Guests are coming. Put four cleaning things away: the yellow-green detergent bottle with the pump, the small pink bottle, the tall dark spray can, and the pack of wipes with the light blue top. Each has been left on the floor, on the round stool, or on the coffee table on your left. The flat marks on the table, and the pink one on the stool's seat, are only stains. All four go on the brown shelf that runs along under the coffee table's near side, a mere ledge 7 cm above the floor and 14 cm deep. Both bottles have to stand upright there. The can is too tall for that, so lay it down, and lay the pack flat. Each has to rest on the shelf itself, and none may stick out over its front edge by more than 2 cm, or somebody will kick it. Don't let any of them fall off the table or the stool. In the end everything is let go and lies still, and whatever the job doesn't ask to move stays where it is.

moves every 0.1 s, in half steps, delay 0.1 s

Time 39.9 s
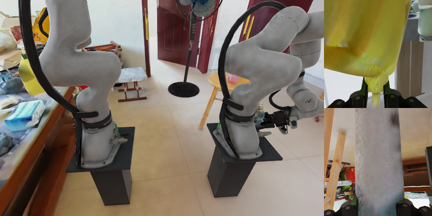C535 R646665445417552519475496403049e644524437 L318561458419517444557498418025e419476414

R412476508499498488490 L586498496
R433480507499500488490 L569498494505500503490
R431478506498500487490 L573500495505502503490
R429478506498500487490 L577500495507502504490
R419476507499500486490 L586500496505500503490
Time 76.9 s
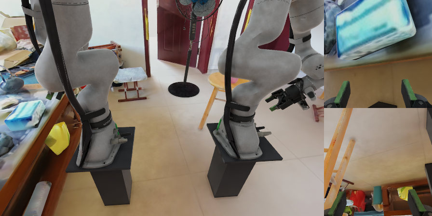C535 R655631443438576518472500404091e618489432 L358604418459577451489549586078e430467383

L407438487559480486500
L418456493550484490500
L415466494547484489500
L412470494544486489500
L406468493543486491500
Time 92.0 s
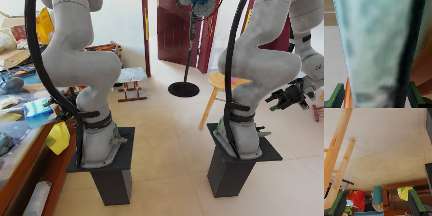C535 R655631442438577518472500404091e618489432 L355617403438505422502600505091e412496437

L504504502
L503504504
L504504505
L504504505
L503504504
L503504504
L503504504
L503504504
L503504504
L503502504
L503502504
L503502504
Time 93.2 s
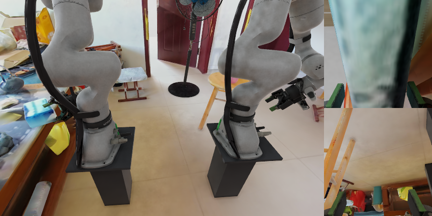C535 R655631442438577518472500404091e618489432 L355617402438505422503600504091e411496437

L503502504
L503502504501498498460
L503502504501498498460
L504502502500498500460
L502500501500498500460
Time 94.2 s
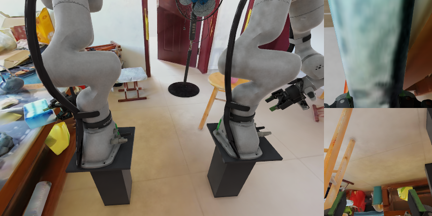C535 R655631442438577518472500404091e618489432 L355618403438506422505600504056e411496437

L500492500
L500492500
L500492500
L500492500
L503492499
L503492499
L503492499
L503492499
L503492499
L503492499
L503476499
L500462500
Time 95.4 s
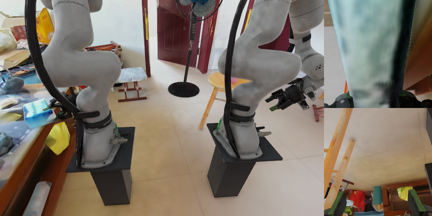C535 R655631442438577518472500404091e618489432 L355618403438506421504600504056e411496437

L500450500
L502440501
L504452497
L506466494
L506480494
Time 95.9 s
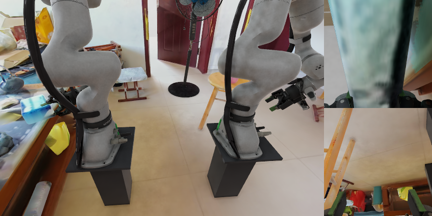C535 R655631442438577518472500404091e618489432 L355611404439504421503600503056e412492434

L506488492
L506492494
L506494494
L505494496
L505494496
L533492502503510499490
L562492508504516497490
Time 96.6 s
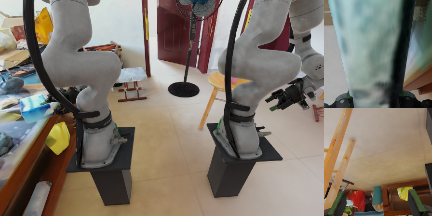C535 R655631442438577518472500404091e618489432 L355610403439505421504600503056e414490432

L587490514505524498490
L574488514507522499490
L577488516506526501490
L578490514508526502490
L587492514509526500490
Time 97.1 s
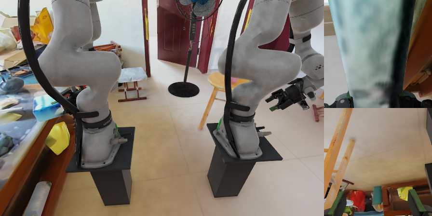C535 R655631442438577518472500404091e618489432 L370610406430508429508600503056e420488431

L570492510508522502490
L559516504507522499490
L550542499508520497490
L550566495509520496490
L538590488507516495490
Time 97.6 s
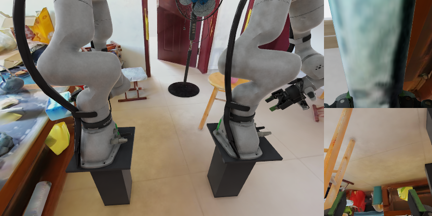C535 R655631442438577518472500404091e618489432 L381612408422511438510599504056e427487432

L525604484506514494490
L510614481505512496490
L502594488504510497490
L497598489504510497490e515584567
L494602490506510497490
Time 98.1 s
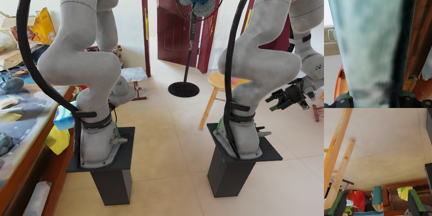C535 R655631442438577518472500404091e618489432 L386628405419516443516599505056e428498442

L491610491506510497490
L490590493505510498490
L490594488504510497490
L488600485504510497490
L485610481505512496490
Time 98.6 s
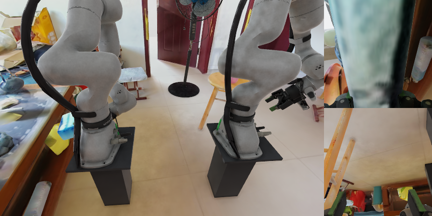C535 R655631442438577518472500404091e618489432 L386642403418519447520598505056e428511450

L485592481505510498490
L484594475505510498490
L480598474505510496490
L476606472505512496490
L478588473504510497490e530592525
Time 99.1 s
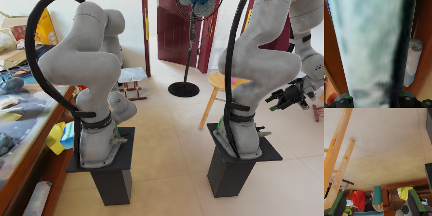C535 R655631442438577518472500404091e618489432 L384656400417523450523597505056e428523455

L477590467504510497490e531596523
L475596466505510496490
L471600464505512496490
L474586468505510496490
L475578466504508497490
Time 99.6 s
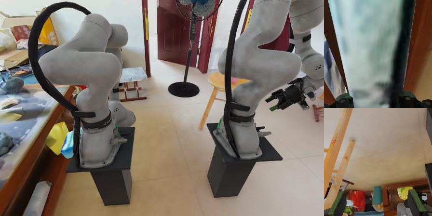C535 R655631442438577518472500404091e618489432 L382670397416526453527596505056e429537458

L476570469505508498490
L476564472505508498490
L477556474504508497490
L479548475504508497490
L483542477504506497490
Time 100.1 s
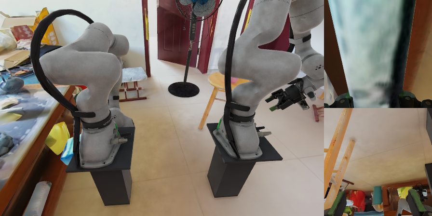C535 R655631442438577518472500404091e618489432 L379681393415528456529596505056e429548459

L483536477504506497490
L484532478504506497490
L483532477505506498490
L484530475505506498490
L484526478503504499490
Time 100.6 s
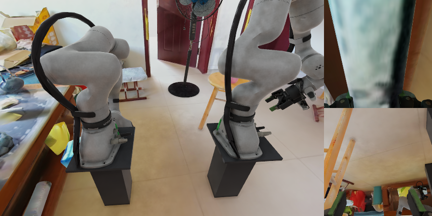C535 R655631442438577518472500404091e618489432 L378685392415529457530595505056e429552459

L486520479
L487516482
L487512482
L487510482
L491508484
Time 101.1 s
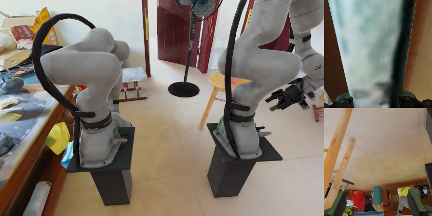C535 R655631442438577518472500404091e618489432 L378686391415530457530595505056e429554459

L495506488
L499504493
hold
hold
hold
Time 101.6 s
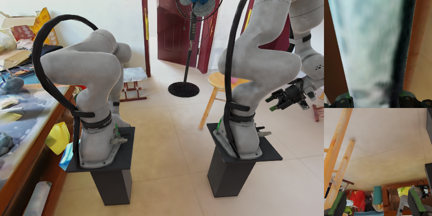C535 R655631442438577518472500404091e618489432 L377687390414529458530595505056e431556459

hold
L476512485503502499490
L454524471503506499490
L453522469
L441526462
L434530463502502501490
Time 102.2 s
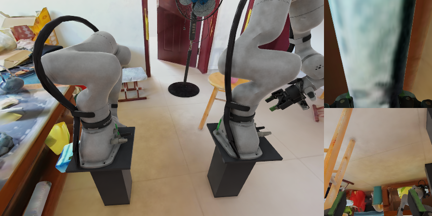C535 R655631442438577518472500404091e618489432 L370689386413530461531595505056e430560458

L450524476
L442520476
L437518478
L424518478
L415518473
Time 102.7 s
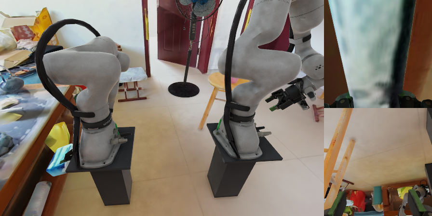C535 R655631442438577518472500404091e618489432 L358692384412530464530595505056e427565457

L412518469e415522485
L419518469e409518484
L441518471
L450518474
L459518479
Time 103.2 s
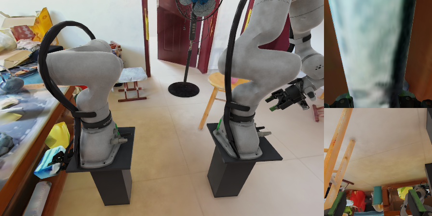C535 R655631442438577518472500404091e618489432 L344694381412530463530595506056e418568455

L465518484e439508483
L472518485e437506482
L481514485
L482512486
L484512487
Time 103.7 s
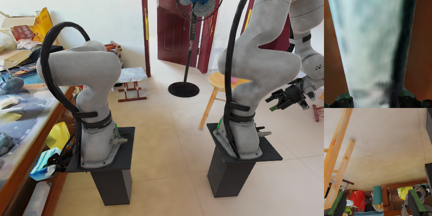C535 R655631442438577518472500404091e618489432 L338696379413531463531595507056e411570453

L485514490e445502480
L484514492e441504478
L484516487
L491514486496498500490
L497510489
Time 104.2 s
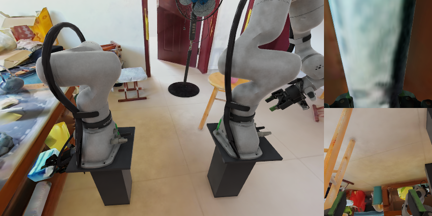C535 R655631442438577518472500404091e618489432 L334698379413532463531595508056e406570452

L502508492e461498484
L504504493493500501490e466498487
L506504494
L504504493496498500490
L504502493
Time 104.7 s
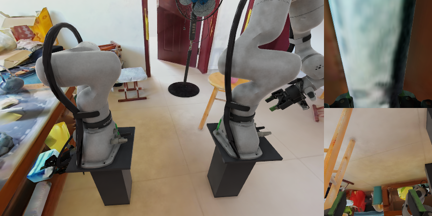C535 R655631442438577518472500404091e618489432 L334699379412531464531595507056e403571451

L504502493
L504500493
L504500493
L504500493
L504500493
L504500493
L504502493
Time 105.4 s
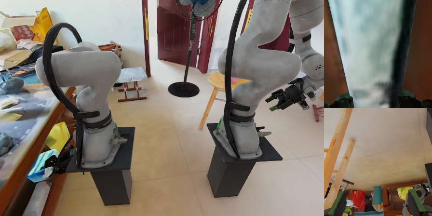C535 R655631442438577518472500404091e618489432 L334699378412531464531595507056e402571450

L503500495
hold
hold
L503498504
L503498506
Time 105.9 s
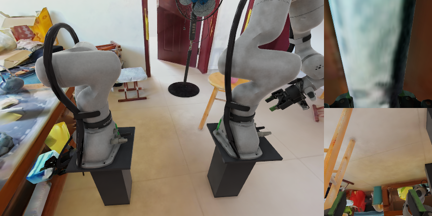C535 R655631442438577518472500404091e618489432 L335700378412531463531595506056e400571449

L503498504
L503496504
L501496503
L501496503
L501496503
L501496503
L501496503
L499494502498498499529
L499494502500498500529
L497494501500498500529
L496494498500498500519e472486492
L513494498500498496509e472480492
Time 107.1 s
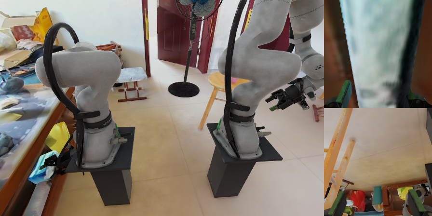C535 R655631442438577518472500404091e618489432 L334699378412530463530595506079e400570449

L529496502500498491500
L556496509501498485500
L577494518501498480500
L593488529501500480500e505444516
L598482536502500483500e513440518
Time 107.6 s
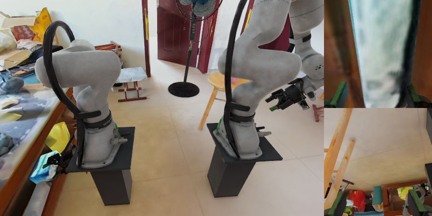C535 R655631442438577518472500404091e618489432 L341699380414535462535593507084e398565449

L588478535501500485500
L585472536501500489500
L582466537499500493500
L584462538498498495500
L586458543498500495500
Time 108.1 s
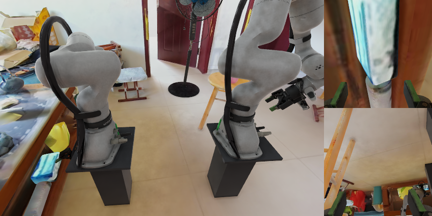C535 R655631442438577518472500404091e618489432 L356696388417541463541591509084e400557452

L584454551497504496500
L581452552496506495500
L574448557496508495500
L565444561496510495500
L558442562495512497500
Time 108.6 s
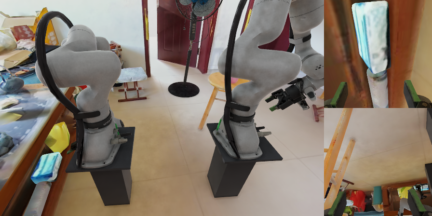C535 R655631442438577518472500404091e618489432 L369689399416543466544590506084e406547455

L556432577495516497500
L561424591493518496500
L564418602493522496500
L565414609493524496500
L566412610493524496500
